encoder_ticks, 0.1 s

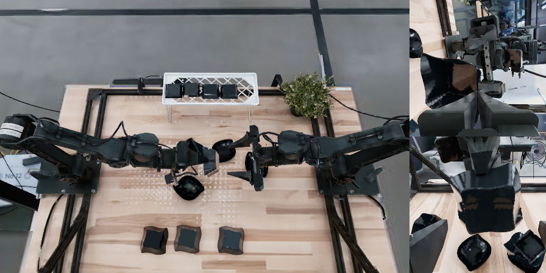R joints 3 64 33 20 2 1, -11 -67 234, -1 97 -25, 100 1 0, 79. L joints -5 80 46 23 -6 97, -20 11 258, 2 -98 -20, -12 -20 97, 1. Camera -303 10 1049, 41 0 -91, 0 -100 0
2086,2777,2424,2275,2076,2056,79,1994,2958,2566,2311,1978,3150,1

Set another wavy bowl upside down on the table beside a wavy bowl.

2088,2878,2453,2363,2082,2065,80,1994,2958,2566,2311,1978,3150,0
